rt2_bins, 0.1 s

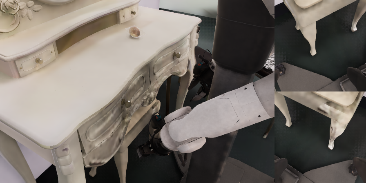R 149 -185 527, 47 24 -85, 50 -87 3, 82. L 149 186 527, 47 -25 -85, -50 -86 -3, 82. Camera -89 658 1174, 43 -68 -60, -85 -53 0

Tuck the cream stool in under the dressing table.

1 128 128 128 128 128 128 1 128 128 128 128 128 128 0
